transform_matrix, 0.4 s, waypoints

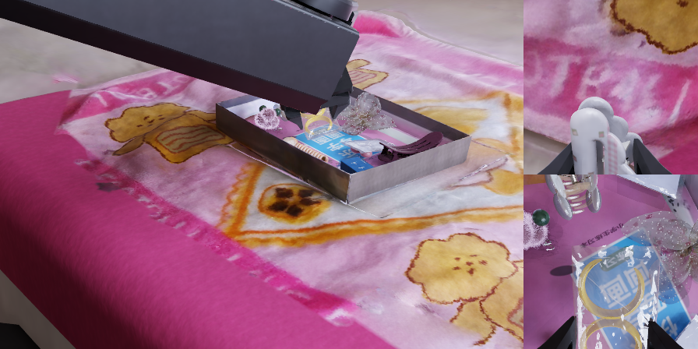R 600 56 57, 40 34 -85, 86 -46 22, 45. L 474 428 108, 16 -10 -98, -93 -34 -12, 37. Camera -71 -758 491, 51 73 -45, 82 -58 0
right matrix: 0.314 0.860 0.402 0.600 0.820 -0.459 0.342 0.056 0.479 0.222 -0.849 0.057; gripper: 0.045
left matrix: 0.318 -0.934 0.163 0.474 -0.936 -0.337 -0.100 0.428 0.148 -0.121 -0.982 0.108; gripper: 0.037

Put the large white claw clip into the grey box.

right matrix: 0.309 0.854 0.418 0.605 0.819 -0.463 0.339 0.056 0.483 0.238 -0.843 0.055; gripper: 0.040
left matrix: 0.390 -0.898 0.206 0.502 -0.901 -0.418 -0.117 0.387 0.191 -0.140 -0.972 0.109; gripper: 0.032
